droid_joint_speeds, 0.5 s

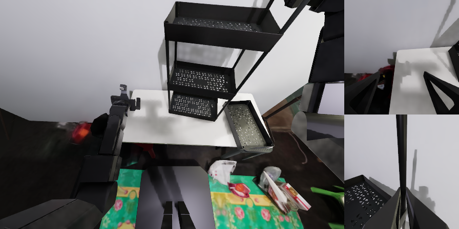R joints -46 32 2 -85 -49 19 45, 723 -309 600, 91 41 -2, 41 -91 0, 11. L joints 7 -10 -1 86 0 1 -34, 615 278 176, 85 10 -52, 2 -99 -16, 99. Torso joints 21. Base. Camera 218 26 685, 50 0 -87, 0 -100 0

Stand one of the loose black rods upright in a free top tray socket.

[-0.01, -0.01, 0.00, -0.01, 0.00, -0.01, 0.02, 1.00, 0.00, 0.00, 0.00, 0.00, 0.00, 0.00, 0.00, 0.01, 0.000, 0.000, 0.000, 0.004]
